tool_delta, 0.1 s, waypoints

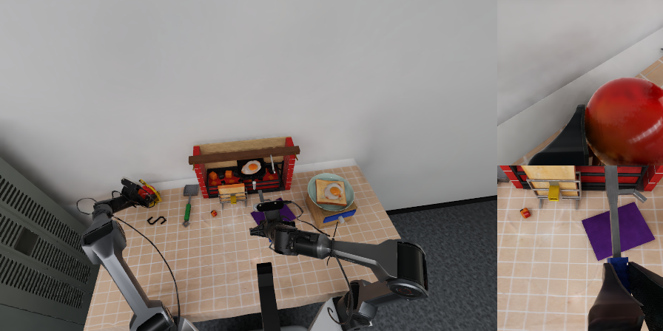R 44 749 376, -13 78 61, 98 2 19, 18. L -490 897 614, 36 59 72, 88 3 -47, 73. Camera 939, -2 76 65, 100 3 0

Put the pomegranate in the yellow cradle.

R499500500500500500482 L500505502498501499494
